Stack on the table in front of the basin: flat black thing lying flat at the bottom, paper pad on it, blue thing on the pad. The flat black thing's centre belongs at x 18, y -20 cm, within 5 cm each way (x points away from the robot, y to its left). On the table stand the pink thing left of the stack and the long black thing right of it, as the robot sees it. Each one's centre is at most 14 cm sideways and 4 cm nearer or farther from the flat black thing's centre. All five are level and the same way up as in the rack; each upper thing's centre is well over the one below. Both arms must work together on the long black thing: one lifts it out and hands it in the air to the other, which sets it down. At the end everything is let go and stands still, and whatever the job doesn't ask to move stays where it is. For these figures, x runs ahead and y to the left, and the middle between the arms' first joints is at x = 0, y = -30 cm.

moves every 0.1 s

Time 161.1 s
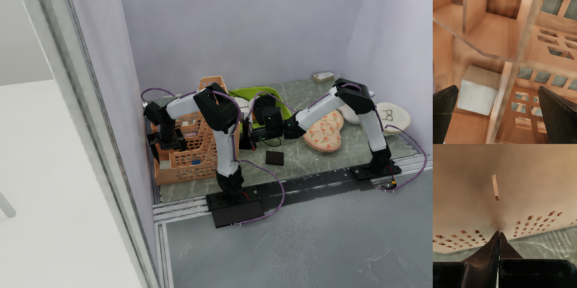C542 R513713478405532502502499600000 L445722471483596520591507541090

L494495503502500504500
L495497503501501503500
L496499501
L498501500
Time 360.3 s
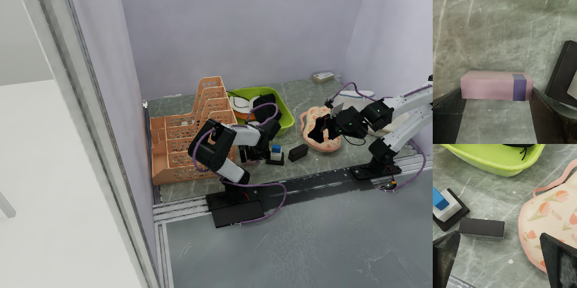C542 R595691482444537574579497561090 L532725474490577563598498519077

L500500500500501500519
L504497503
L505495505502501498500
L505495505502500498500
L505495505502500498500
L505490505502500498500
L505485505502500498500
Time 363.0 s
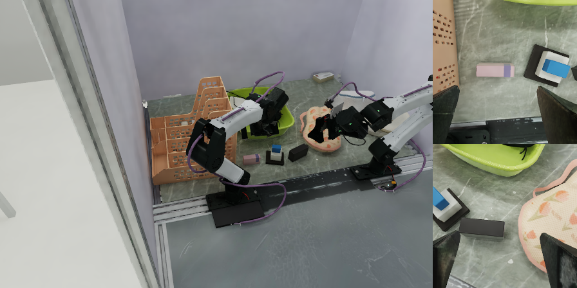C542 R595691482444537574579497561090 L534693475491576564598498517087

hold
hold
hold
hold
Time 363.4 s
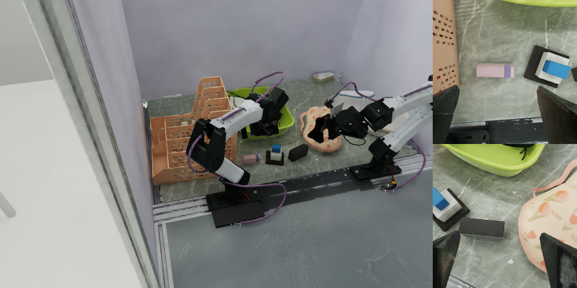C542 R595691482444537574579497561090 L534693475490576564598498518087

hold
hold
hold
hold
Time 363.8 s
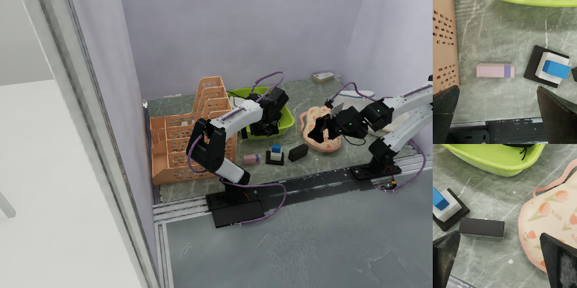C542 R595691482444537574579497561090 L534693475490576564598498518087

hold
hold
hold
hold
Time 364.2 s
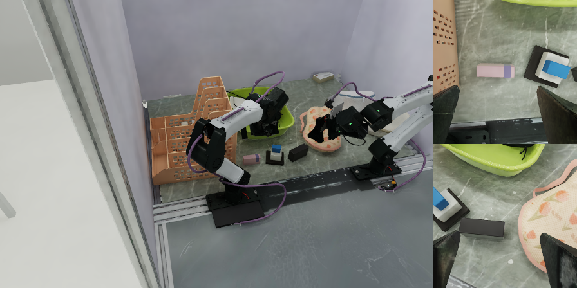C542 R595691482444537574579497561090 L534693475490576564598498518087

hold
hold
hold
hold
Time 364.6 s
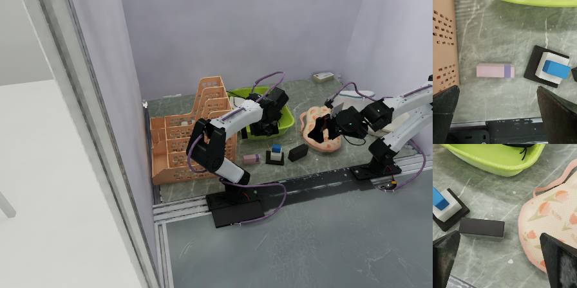C542 R595691482444537574579497561090 L534693475490576564598498518087

done
